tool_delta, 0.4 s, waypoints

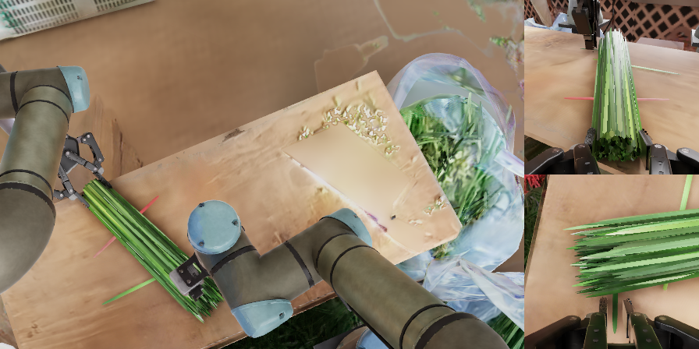R -65 1334 269, 0 100 0, -61 0 79, 18. L -308 1337 419, 61 54 -58, -68 0 -73, 46. Camera 1353, 0 95 32, 100 0 0

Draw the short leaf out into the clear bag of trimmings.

R500500504500500500499 L500500500500500500496
